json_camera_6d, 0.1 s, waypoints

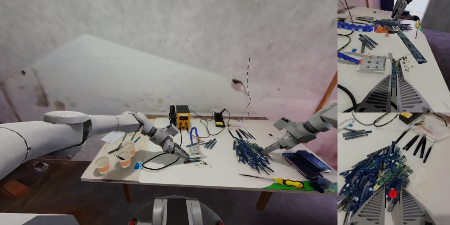R 547 216 767, -26 62 74, 82 -27 51, 35. L 103 245 757, 75 60 27, 6 35 -94, 11. Base. Camera 583, -1 -89 -45
{"right": {"position": [0.547, 0.216, 0.767], "rotation": [-0.513, -0.738, 0.439, 0.818, -0.265, 0.510], "gripper": 0.035}, "left": {"position": [0.103, 0.245, 0.757], "rotation": [0.655, -0.721, -0.226, 0.061, 0.348, -0.936], "gripper": 0.011}, "base": [0.000, 0.000, 0.000]}

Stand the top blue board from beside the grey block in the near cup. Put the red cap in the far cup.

{"right": {"position": [0.548, 0.221, 0.766], "rotation": [-0.511, -0.739, 0.439, 0.820, -0.264, 0.508], "gripper": 0.028}, "left": {"position": [0.102, 0.246, 0.757], "rotation": [0.657, -0.723, -0.213, 0.073, 0.343, -0.936], "gripper": 0.001}, "base": [-0.001, -0.001, 0.000]}
